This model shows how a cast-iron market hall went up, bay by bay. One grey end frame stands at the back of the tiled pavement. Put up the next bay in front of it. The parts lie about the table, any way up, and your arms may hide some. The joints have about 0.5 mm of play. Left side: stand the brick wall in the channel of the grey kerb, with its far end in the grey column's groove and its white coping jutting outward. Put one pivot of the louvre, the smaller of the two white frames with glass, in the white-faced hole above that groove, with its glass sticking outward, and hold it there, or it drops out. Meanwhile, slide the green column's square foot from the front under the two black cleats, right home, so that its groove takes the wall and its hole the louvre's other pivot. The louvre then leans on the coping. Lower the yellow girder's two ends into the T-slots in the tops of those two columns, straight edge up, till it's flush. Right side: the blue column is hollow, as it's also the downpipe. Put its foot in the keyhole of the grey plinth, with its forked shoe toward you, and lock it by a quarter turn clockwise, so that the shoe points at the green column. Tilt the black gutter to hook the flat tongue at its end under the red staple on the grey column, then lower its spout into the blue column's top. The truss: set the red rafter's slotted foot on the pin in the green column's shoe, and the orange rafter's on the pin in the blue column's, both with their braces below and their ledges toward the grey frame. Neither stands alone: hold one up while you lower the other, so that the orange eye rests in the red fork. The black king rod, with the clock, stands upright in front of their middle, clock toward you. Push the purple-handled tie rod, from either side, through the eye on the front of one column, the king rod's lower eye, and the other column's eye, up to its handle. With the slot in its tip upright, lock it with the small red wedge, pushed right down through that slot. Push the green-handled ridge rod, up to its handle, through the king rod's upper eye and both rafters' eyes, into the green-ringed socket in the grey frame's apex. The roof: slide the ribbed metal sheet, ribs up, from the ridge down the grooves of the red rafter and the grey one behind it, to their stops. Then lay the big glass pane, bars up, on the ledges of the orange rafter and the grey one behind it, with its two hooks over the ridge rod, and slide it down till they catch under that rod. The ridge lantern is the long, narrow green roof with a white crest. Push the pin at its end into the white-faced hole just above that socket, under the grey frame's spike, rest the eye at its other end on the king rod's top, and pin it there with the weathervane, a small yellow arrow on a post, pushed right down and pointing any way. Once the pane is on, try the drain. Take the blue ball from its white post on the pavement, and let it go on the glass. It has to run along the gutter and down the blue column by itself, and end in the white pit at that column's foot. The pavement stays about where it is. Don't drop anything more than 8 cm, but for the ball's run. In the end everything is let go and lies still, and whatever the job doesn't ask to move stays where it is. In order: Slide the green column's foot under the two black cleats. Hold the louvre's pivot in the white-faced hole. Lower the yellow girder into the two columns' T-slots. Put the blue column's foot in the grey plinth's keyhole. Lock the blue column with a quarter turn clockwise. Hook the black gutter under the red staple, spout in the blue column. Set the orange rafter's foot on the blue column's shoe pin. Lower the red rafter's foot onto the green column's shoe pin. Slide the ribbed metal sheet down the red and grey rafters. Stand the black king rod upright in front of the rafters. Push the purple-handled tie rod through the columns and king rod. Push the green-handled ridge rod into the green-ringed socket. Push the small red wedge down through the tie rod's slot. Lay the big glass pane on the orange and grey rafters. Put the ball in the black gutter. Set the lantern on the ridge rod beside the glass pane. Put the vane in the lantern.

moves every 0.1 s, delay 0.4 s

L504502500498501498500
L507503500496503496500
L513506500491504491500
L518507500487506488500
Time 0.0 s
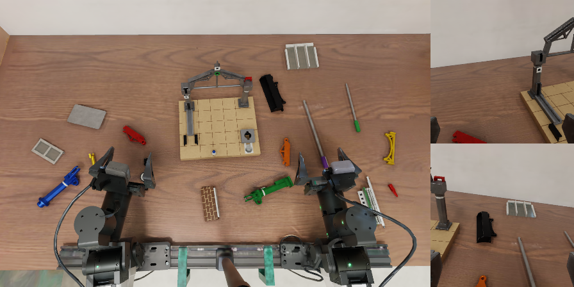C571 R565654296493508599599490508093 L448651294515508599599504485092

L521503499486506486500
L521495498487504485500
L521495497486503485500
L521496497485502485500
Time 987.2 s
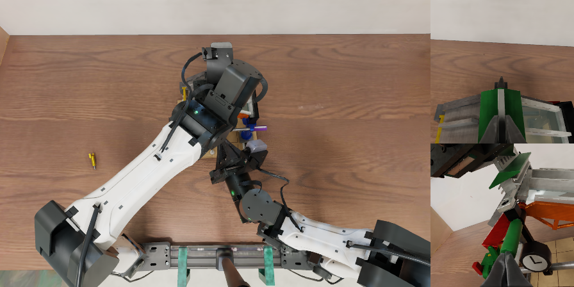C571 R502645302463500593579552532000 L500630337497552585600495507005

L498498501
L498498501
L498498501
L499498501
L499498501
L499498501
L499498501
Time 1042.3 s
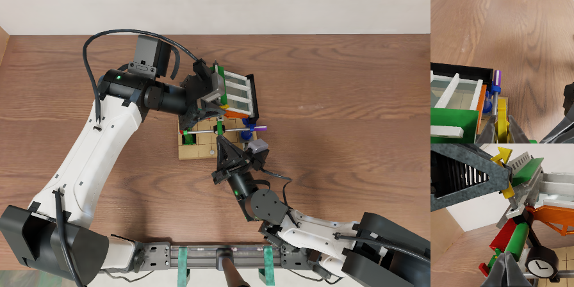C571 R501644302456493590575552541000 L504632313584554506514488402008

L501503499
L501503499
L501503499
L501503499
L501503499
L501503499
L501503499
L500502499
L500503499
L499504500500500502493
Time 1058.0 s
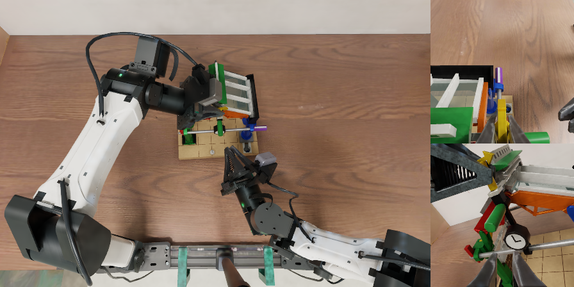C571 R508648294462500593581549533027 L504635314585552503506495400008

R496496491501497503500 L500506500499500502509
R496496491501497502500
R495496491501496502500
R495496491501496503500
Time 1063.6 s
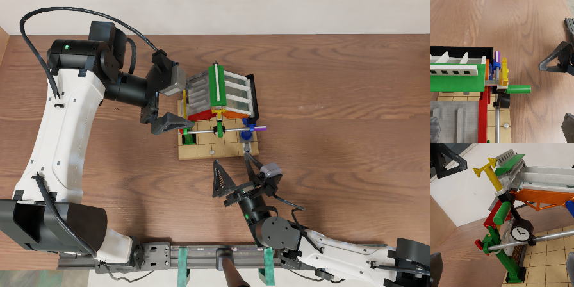C571 R509646289461497592579551535092 L486625313584555502506493400092

R499499502500500500460
R497500505500500500460
R495498509500500500460
R492497512500500501460
R490494515501500502460
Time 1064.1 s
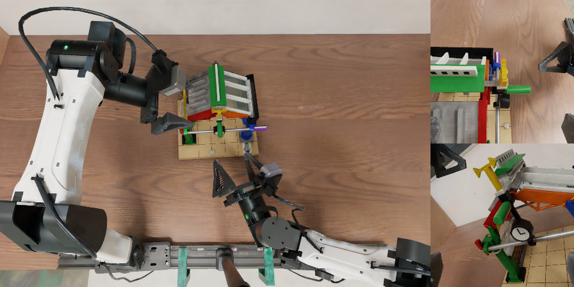C571 R509646289461498592579550535071 L486625312584555502506493400092

R490494517501500501479
R491493517
R491492517
R492494514
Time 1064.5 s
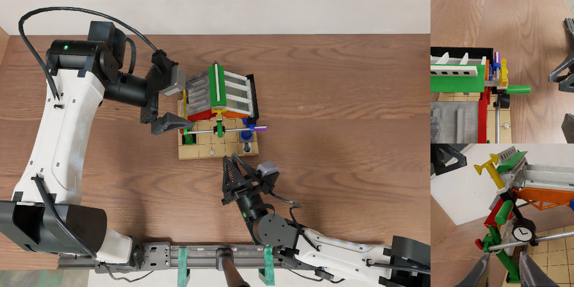C571 R507647291461499592580549535002 L486625312584555502507493400092

R493494512
R496495511
R497497512
R498498512
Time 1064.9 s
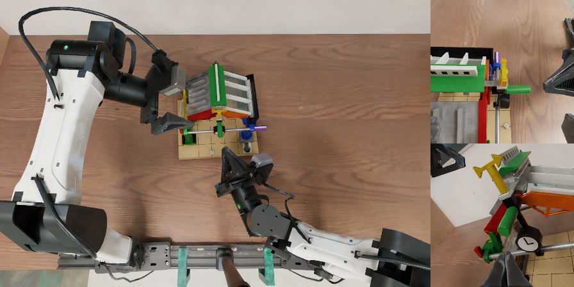C571 R504646296461498592580550535000 L486625312584555502507493400092

R497498512
R498497511
R498497511
R499497511
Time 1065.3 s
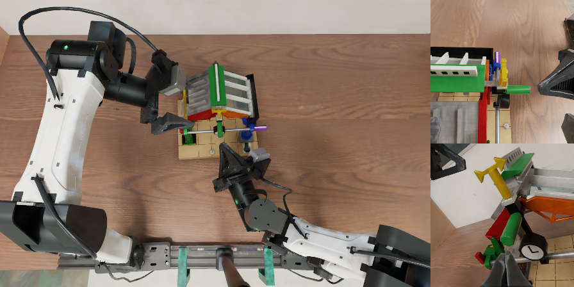C571 R503645298461498592579550535000 L486625312584555502507493400092

R499496511
R499496509
R499496507
R499497506
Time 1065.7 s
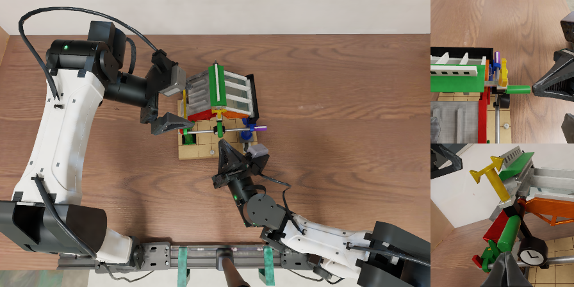C571 R503646300461498592580549535000 L486625312584555502507493400092

R500497506
R500497506
R500497506
R500497506
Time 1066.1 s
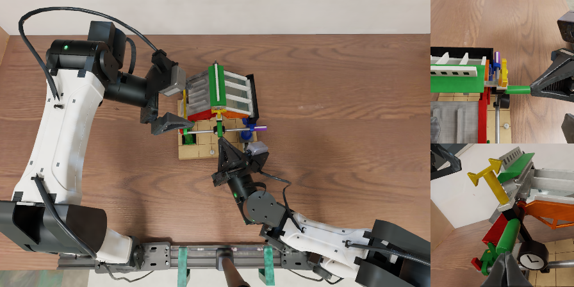C571 R502645301460498592579549535000 L486625312584555502507493400092

R500497506
R500497506
R500497504
R500498502
R500498502
R500498502
R500498502
R500498502
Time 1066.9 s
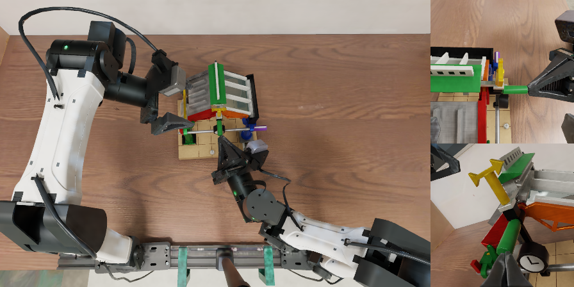C571 R502645302460498592579550535000 L486625312584555502507493400092

R500498502
R500498502
R501498502
R501498502
R501498502
R504499493
R508499485
R511500478
R514503475
R515509476
R513510483499502497500
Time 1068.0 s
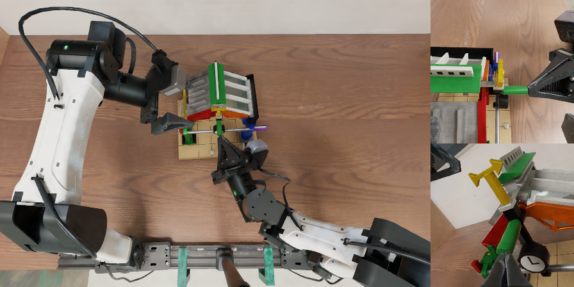C571 R502644301460497592579550536000 L486625312584555502507493400092

R512510486499502497540
R511511486499502497540
R511511485499501497529
R512511485499502496507
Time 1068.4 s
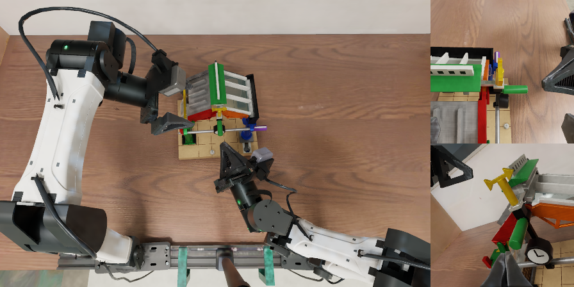C571 R504642296459495591577552537000 L486625312584555502507493400092

R511509487499502497500
R511510487499502496540
R511512488499501495540
R510513490499501495525
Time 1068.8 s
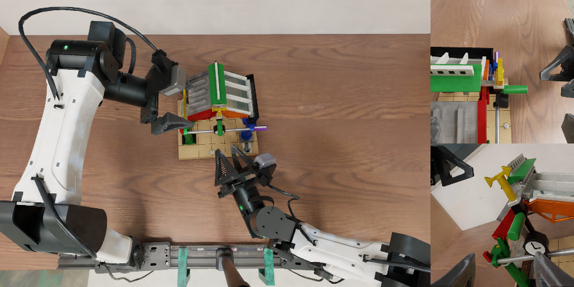C571 R505643293460495591577553537046 L486625312584555502507493400092

R509513492499501495508
R507513493499501495500
R507512493499501495500
R506512493499501495500
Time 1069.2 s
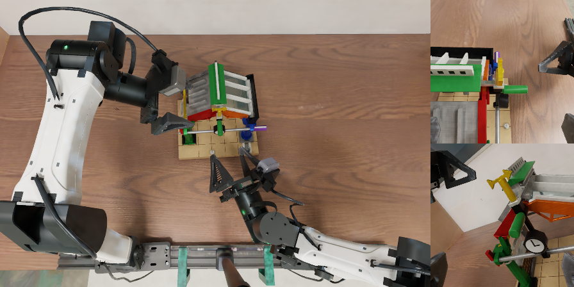C571 R506642291460494592576554537089 L486625312584555502507493400092

R506512493499500495500
R506512493499500495500
R506512493499500495500
R506512493499500495500
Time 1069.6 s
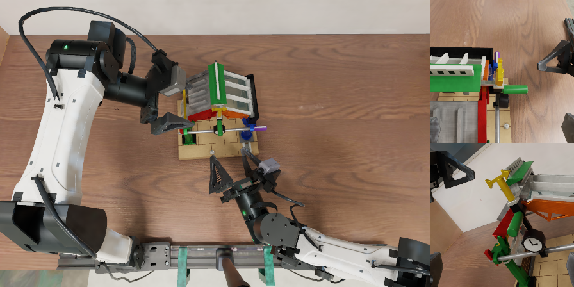C571 R507642291461494592576553536092 L486625312584555502507493400092

R506512494499500495500
R506512494499500495500
R505509495499501496500
R505508496499501496500
R505507496500501497500
R505506496
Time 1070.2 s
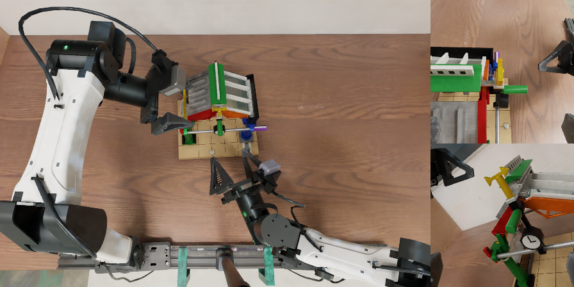C571 R507643290460495592577553536092 L486625312584555502507493400092

R504506496
R504508496500500496500
R504507496500500497500
R504507496500500497500
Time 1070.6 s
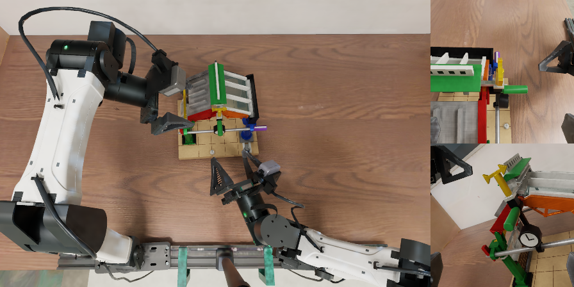C571 R507643290461495592577553536092 L486625312584555502507493400092

R503507497500500497500
R503506497500500497500
R503506497500500497500
R503506497500500497500
R503506496500500497500
R503506497500500497500
R503505497
R503504497
R503505497
R503504497
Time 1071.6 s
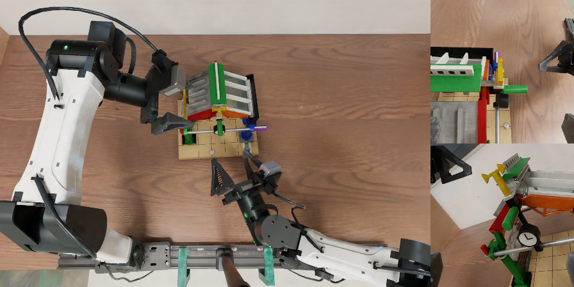C571 R508644290460496592578552536092 L486625312584555502507493400092

R502504497
R502504497
R502504497
R502504497
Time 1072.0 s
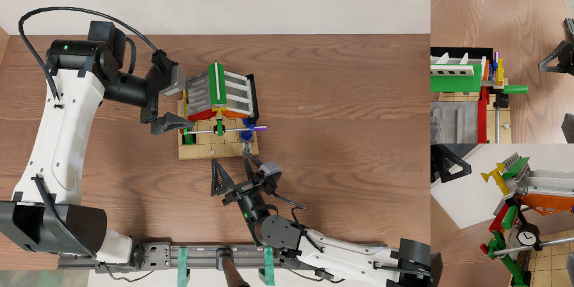C571 R508644290460496592578552536092 L486625312584555502507493400092

R502504497
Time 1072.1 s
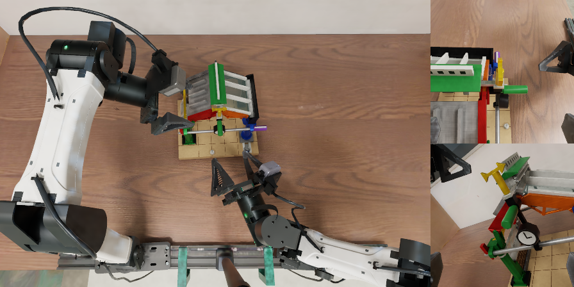C571 R508644290460496592578552536092 L486625312584555502507493400092

done
